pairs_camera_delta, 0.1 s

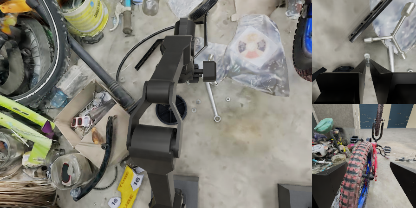R 329 -140 152, 8 -92 38, 98 -1 -22, 86. L 108 -84 708, 23 19 95, 97 -1 -23, 5. Camera 743, -23 -19 -95

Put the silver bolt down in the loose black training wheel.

L: position x=-4 y=-3 z=-15 grip=-5
